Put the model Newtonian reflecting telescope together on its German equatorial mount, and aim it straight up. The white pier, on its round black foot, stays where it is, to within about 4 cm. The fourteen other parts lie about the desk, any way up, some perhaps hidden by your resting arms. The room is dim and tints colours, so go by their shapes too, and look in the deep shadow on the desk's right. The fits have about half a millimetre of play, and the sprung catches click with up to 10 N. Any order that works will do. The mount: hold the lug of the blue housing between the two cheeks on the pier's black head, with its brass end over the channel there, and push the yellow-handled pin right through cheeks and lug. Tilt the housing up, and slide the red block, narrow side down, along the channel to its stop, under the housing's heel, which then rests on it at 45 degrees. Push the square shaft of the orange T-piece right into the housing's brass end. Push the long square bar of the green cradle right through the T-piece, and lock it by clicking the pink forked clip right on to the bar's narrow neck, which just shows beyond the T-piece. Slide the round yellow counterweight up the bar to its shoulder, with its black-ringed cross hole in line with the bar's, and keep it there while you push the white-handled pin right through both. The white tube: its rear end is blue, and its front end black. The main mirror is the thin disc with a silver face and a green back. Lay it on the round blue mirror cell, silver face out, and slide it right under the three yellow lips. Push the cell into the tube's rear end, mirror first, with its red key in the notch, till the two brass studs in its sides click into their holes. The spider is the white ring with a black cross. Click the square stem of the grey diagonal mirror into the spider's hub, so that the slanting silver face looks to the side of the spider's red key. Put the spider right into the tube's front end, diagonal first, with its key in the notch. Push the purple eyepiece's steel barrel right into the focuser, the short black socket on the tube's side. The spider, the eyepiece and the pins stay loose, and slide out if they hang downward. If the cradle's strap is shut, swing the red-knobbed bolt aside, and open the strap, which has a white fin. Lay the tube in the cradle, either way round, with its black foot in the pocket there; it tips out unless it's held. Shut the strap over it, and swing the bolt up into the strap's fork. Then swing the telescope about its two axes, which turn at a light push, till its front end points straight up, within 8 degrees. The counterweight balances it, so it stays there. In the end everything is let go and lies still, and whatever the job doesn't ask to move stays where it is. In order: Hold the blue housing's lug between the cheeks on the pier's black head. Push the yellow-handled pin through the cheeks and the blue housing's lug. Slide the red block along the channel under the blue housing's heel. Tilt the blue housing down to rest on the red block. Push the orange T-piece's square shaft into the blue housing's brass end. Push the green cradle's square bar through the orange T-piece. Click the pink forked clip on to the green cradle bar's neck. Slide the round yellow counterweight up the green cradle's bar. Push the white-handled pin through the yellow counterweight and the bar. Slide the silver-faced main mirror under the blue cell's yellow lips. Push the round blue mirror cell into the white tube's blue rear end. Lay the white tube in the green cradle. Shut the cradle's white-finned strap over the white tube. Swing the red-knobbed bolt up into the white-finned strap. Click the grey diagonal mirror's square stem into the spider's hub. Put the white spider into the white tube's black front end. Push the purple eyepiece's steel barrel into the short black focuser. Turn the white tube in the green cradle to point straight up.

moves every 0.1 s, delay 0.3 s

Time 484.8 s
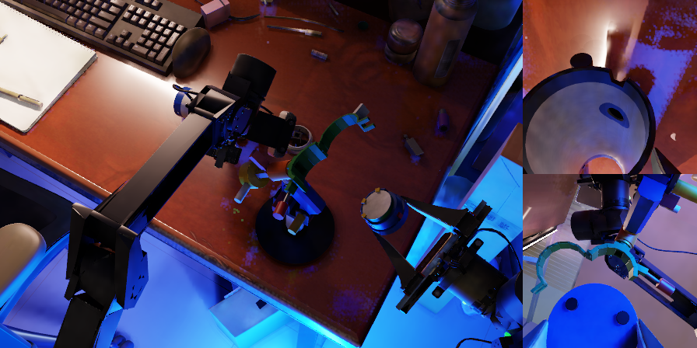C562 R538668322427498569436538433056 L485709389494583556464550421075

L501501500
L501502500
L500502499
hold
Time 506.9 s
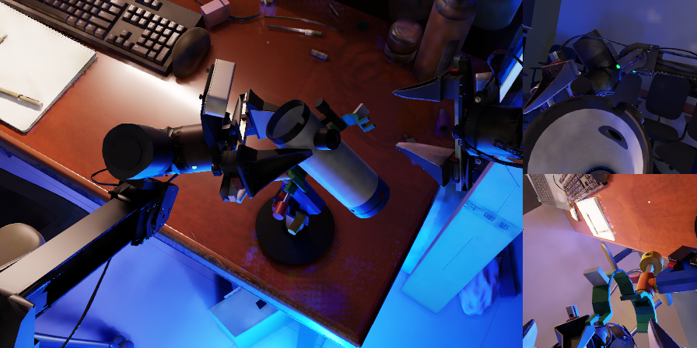C562 R541651348425548544520581445071 L514638334597476498491472404056

R499504498501493488500 L501513510493500500490
R499504498501493490500 L497509507497500500490
R499502500501493489500 L493509506
R498502499501492489500 L492512506
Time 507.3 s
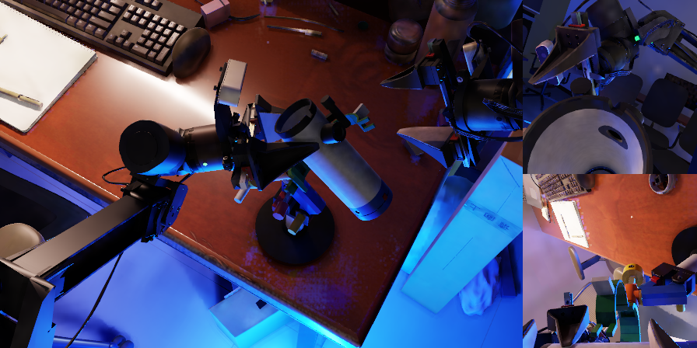C562 R539650350431561539541578453071 L516645338598478501492459409056

R497504498500492490500 L493511503
R497505498500493491500 L495509500
R498505498500494493500 L496507499
R498505498499496495500 L498506499
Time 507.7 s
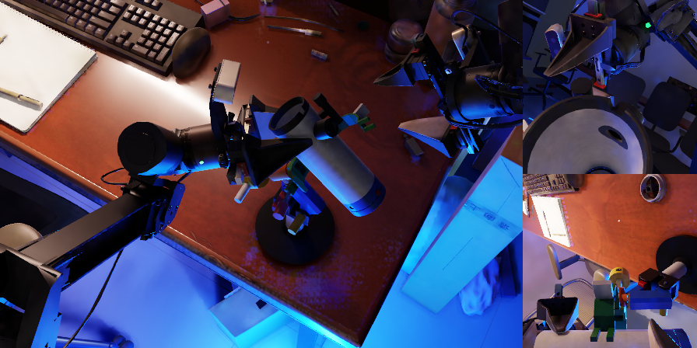C562 R539649352436568536554573459071 L513647341597478503493458409056

R497507498499498497500 L499504499
R495508499 L499503499
R496506500 L499504499
R498502500 L500504499
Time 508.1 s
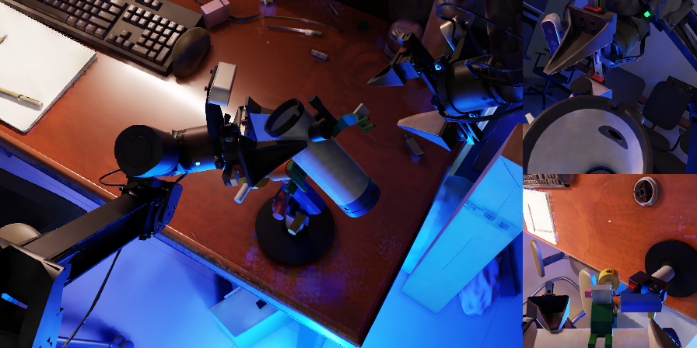C562 R537651352438572533561570462071 L512648341597477503493458409056

L500503499
R500500498 L500504499
R500500498 L500503499
R500500498 L500503499
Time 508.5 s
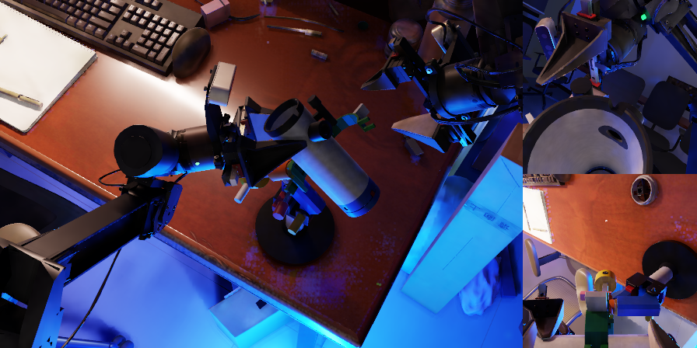C562 R536652353439572532562569462071 L512648341597477503493458409056

R500500497 L500503499
R500500497 L500503499
R500499497 L500504499
R500499498 L500502499
R500499498
R500499498
R500499498
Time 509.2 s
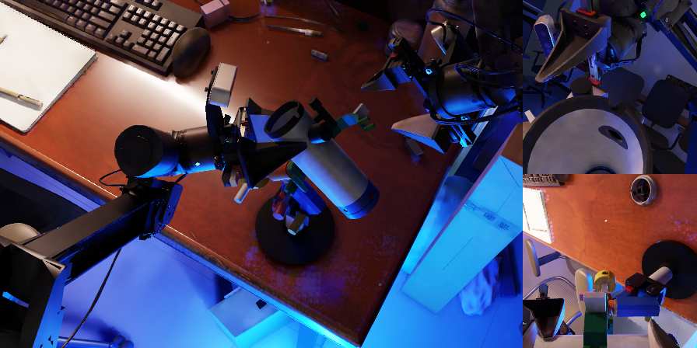C562 R536653353439572532562569462071 L512649341598478502492458409056

R500499497
R500499497
R500500498
R500500497
R500500497 L498502501
R500499497 L497504502
R500499498 L496505503
R500499498 L496505502
R500499498 L496504501
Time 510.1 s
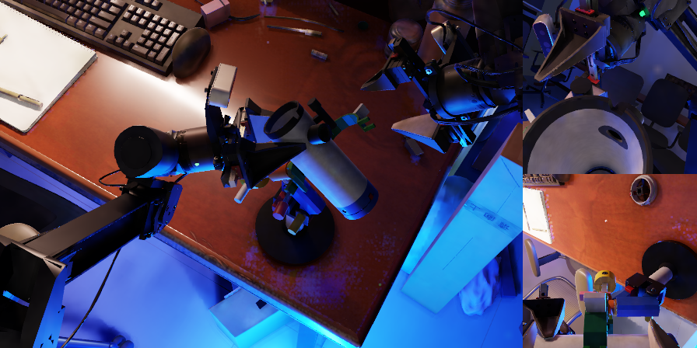C562 R536653353439572532562569462071 L512649341598478501492459409056

R500499497 L496504501
R500499497 L498504501
R500500497 L499503501
R500500497
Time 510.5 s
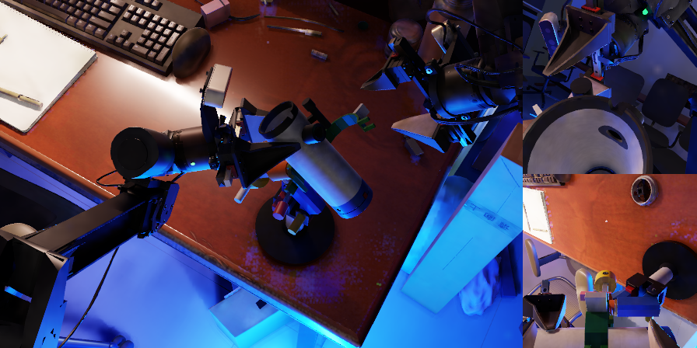C562 R536652353439572532562569462071 L511651342598478501492459409056

R500499498
R500499498
R500500497
R500501497
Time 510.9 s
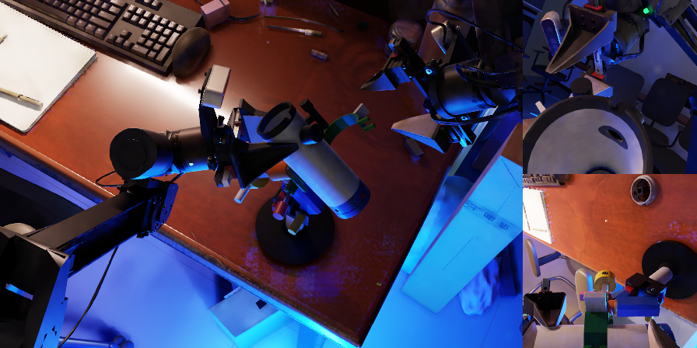C562 R536652353439572532562569462071 L510651342598478501492459409056

R500500497
R500500497
R500500497
R500500498
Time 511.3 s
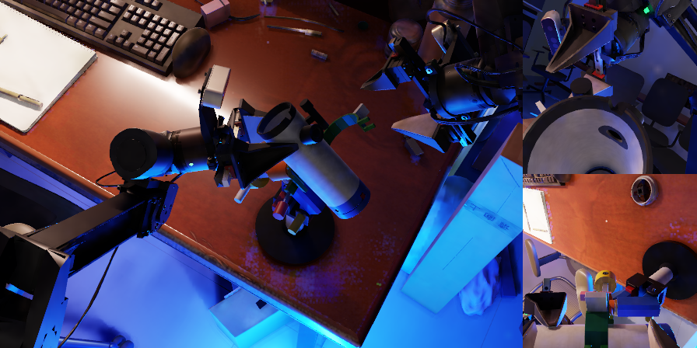C562 R536652353439572532562569462071 L510651342598478501492459409056

R500499498
R500499498
R500500497
R500501497
R500501497
R500500498
R500499498
R500499498
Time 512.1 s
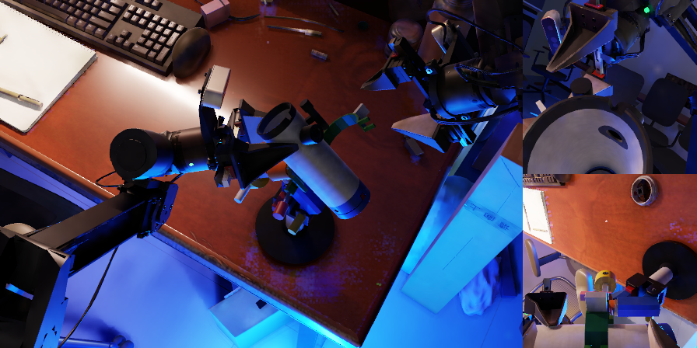C562 R536653353439572532562569462071 L510651342598478501492459409056

R500500497
R500501497
R500501497
R498504498499499499460
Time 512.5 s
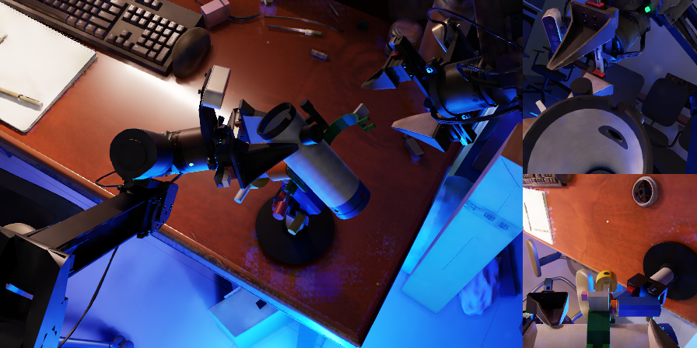C562 R536652353439572533562570463071 L510651342598478501492459409056

R495507500498499499460 L499501501
R493509501498499499475 L498502501
R494510502499500499494 L498502501
R494508502 L498502500
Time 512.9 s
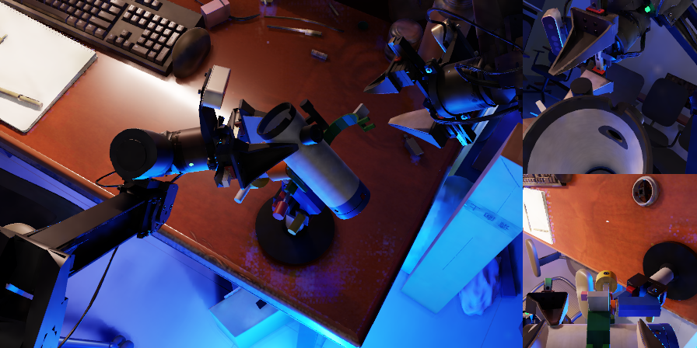C562 R536652353439572533562569463047 L510652342598478501492459409056

R494506501 L498502500500501500490
R496502500 L498502500
R497503500
R497504500 L499501500
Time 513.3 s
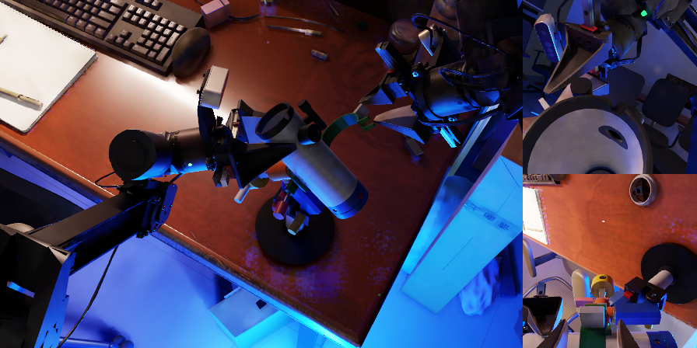C562 R533656355439573531563568463032 L509653343598478501492458410056

R496503500
R496502500
R496503500
R498503499
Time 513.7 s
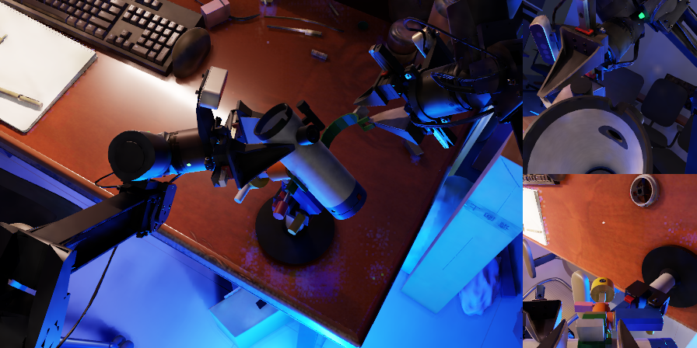C562 R532658355439573531563568463032 L509653343597478501491458410056

R499501498
R500500498
R500500498
R501500498
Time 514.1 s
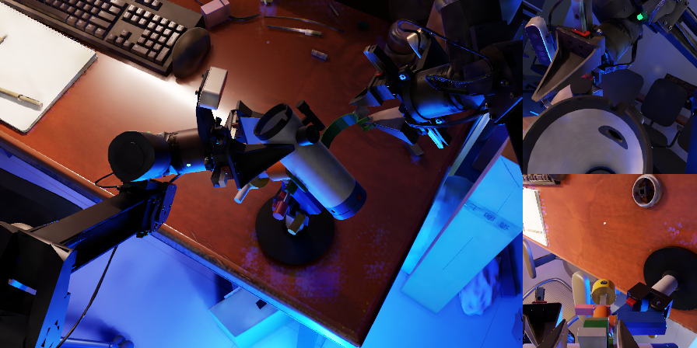C562 R531659356439573532563568463032 L509653343597478501491458410056

R500500498
R500499498
R500499498
R500499498
R501499498
R501500498
R500500498
R500500497
R500500497499500500495
R500500496499500500495
R500500496499500500493
R500500497499500500493
R500499497500500500493
R500499497500500501493
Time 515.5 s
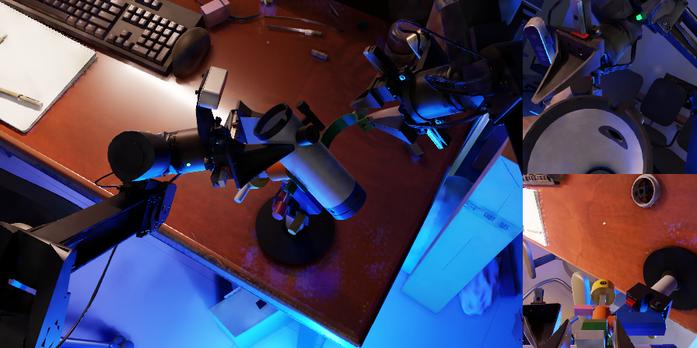C562 R531659356439573531563568462026 L509653343597478501491458410056

R500498497500500500493
R500498497499500500493
R500499497499500500493
R501500497499500500495
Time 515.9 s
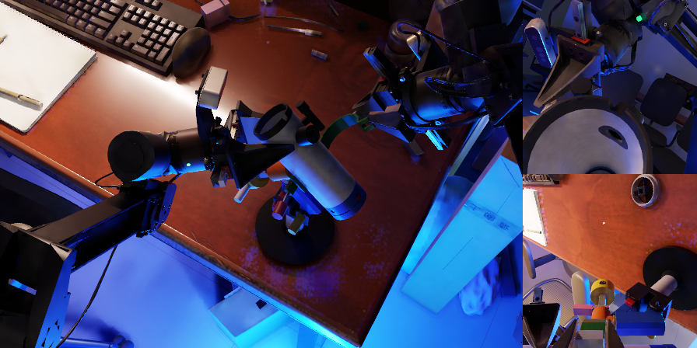C562 R531659356439573532563569463016 L509653343598478501491458410056

R501500498499500500495
R501500498499500500506
R501500497
R501500497
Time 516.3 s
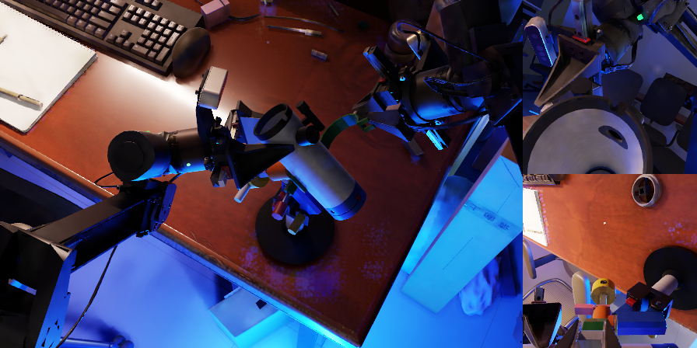C562 R531659356439573532563568463016 L509653343598478501491458410056

R501500498
R501498496501502499500
R502496495503504498500
R503494493506507496500
R503492490507509495500
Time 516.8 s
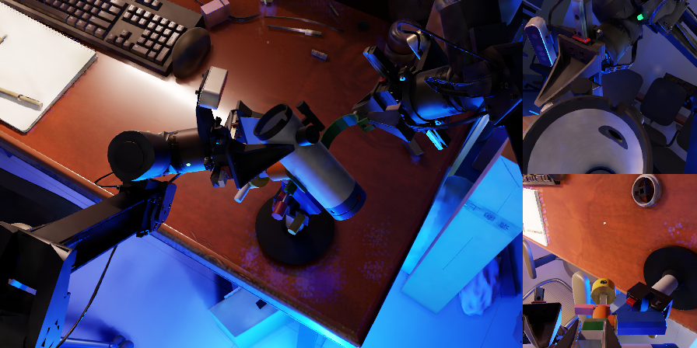C562 R531659355440573533562568462016 L509653343598478501491458410056

R503492488508510495500
R502492487509510495500
R501492487509510495500
R500493487508509496500
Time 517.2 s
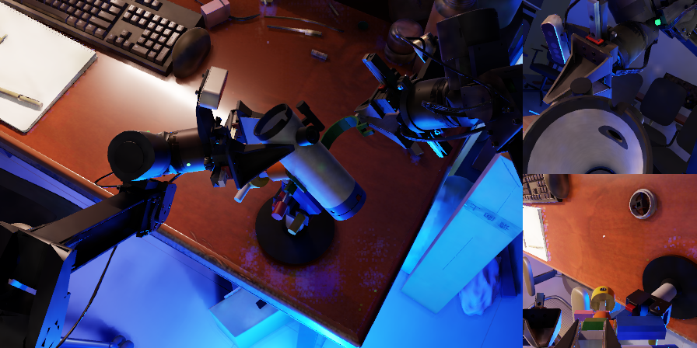C562 R531657353449573545563568462016 L509653343598478500491458410056

R499494486508509496500
R499494486508509496500
R498495486508509495500
R497495486508510495500
